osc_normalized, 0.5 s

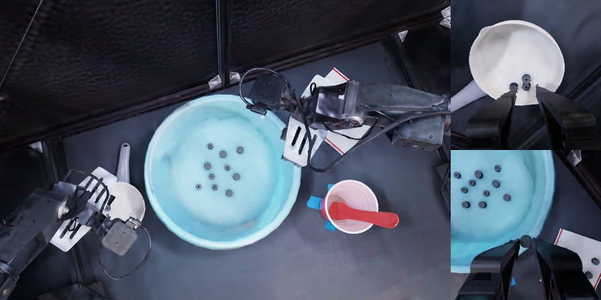R 250 -67 135, 16 18 -97, 74 -67 0, 15. L 230 331 57, 0 0 -100, -64 77 0, 21. Camera 132 98 751, 19 -6 -98, -31 -95 0

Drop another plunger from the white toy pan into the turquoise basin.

[-0.108, 0.416, -0.179, 0.005, 0.002, 0.098, 1.00, 0.027, 0.016, -0.104, 0.081, 0.202, -0.162, 0.28]
